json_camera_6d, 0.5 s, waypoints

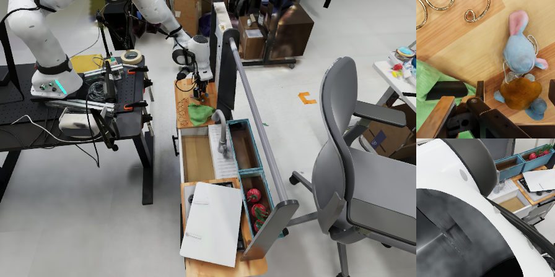R -38 -241 1404, -1 62 78, 40 -72 57, 70. Camera 1160, 0 -61 -79
{"arm": {"position": [-0.038, -0.241, 1.404], "rotation": [-0.917, -0.316, 0.245, 0.400, -0.715, 0.573], "gripper": 0.070}}

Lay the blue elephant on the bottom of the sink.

{"arm": {"position": [-0.033, -0.237, 1.414], "rotation": [-0.917, -0.319, 0.238, 0.398, -0.725, 0.563], "gripper": 0.070}}
